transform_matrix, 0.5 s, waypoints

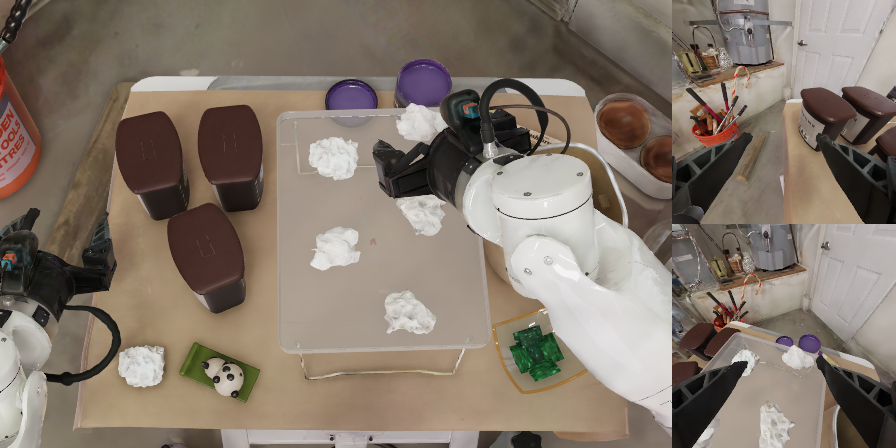R 537 -84 227, 71 29 -64, 35 -94 -4, 85. L 495 315 99, 88 -12 -46, -11 -99 5, 85. Camera 84 19 1054, 39 -1 -92, -3 -100 0
right matrix: 0.615 0.346 0.709 0.537 0.193 -0.937 0.290 -0.084 0.765 -0.042 -0.643 0.227; gripper: 0.085
left matrix: 0.463 -0.106 0.880 0.495 -0.006 -0.993 -0.116 0.315 0.887 0.049 -0.460 0.099; gripper: 0.085

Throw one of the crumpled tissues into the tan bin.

right matrix: 0.756 0.446 0.479 0.535 0.373 -0.895 0.245 -0.038 0.537 -0.006 -0.843 0.214; gripper: 0.084
